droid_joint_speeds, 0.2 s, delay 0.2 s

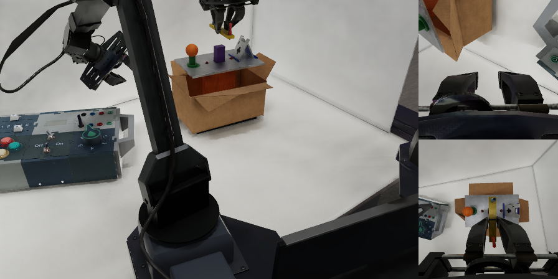R joints 37 28 -33 -15 75 37, 482 3 286, 41 1 -91, 3 -100 0, 17. L joints 12 19 12 -63 47 37, 511 262 188, 52 -56 -65, -4 74 -67, 29. Camera -395 415 586, 76 -33 -56, -39 -92 0

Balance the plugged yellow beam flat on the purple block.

[0.00, 0.01, 0.08, -0.01, -0.08, 0.02, 0.94, 0.00, 0.00, 0.00, 0.00, 0.00, 0.00, 0.58]
